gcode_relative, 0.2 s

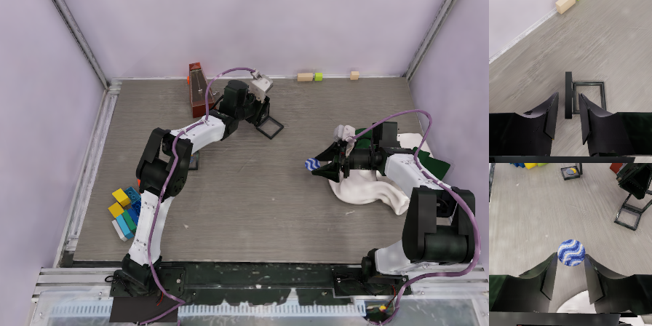R 299 -174 130, 23 94 -27, 97 -24 -1, 42. L 543 -19 84, 68 -59 -44, -68 -73 -8, 30. Camera -168 9 951, 50 3 -87, 0 -100 -3

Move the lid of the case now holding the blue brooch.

T1 G91 G1 X0.0 Y0.0 Z0.0 A0.0 B0.0 C0.0 S38.0
T2 G91 G1 X0.3 Y-0.2 Z0.4 A0.2 B0.0 C-0.2 S20.1
